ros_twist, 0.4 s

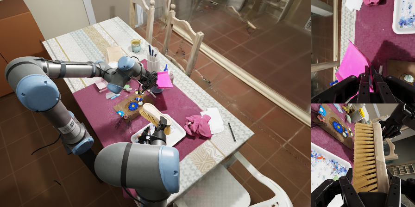R 418 -9 196, 58 75 -33, 48 2 88, 68. L 555 219 211, 57 -4 -82, -82 -10 -56, 6. Camera 79 -459 1082, 35 50 -79, 82 -58 0

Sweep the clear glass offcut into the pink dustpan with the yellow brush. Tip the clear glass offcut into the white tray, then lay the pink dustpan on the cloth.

right_twist: {linear: {x: -0.007, y: 0.029, z: 0.002}, angular: {x: -0.08, y: -0.08, z: 0.15}}
right_gripper: {position: 0.028}
left_twist: {linear: {x: -0.046, y: 0.033, z: -0.013}, angular: {x: 0.02, y: 0.01, z: -0.19}}
left_gripper: {position: 0.000}
